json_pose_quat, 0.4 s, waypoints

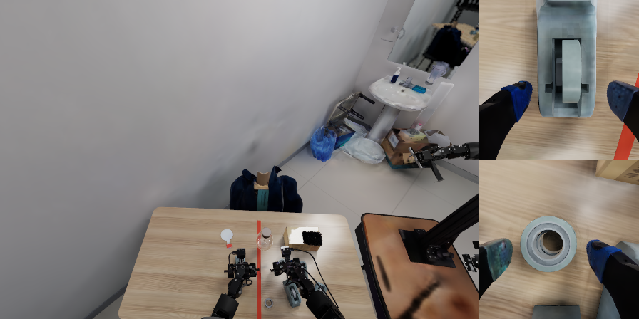R 367 -126 39, 49 12 -87, 23 -97 -1, 65. L 320 87 44, 31 4 -95, 11 -99 -1, 68. Camera -69 66 1278, 68 4 -73, 6 -100 -1
{"right": {"position": [0.367, -0.126, 0.039], "rotation": [0.033, -0.959, -0.113, -0.257], "gripper": 0.065}, "left": {"position": [0.320, 0.087, 0.044], "rotation": [0.014, -0.986, -0.053, -0.158], "gripper": 0.068}}

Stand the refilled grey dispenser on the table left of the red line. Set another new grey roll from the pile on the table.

{"right": {"rotation": [0.034, -0.959, -0.114, -0.258], "gripper": 0.062}, "left": {"position": [0.320, 0.084, 0.035], "rotation": [0.011, -0.985, -0.057, -0.159], "gripper": 0.064}}
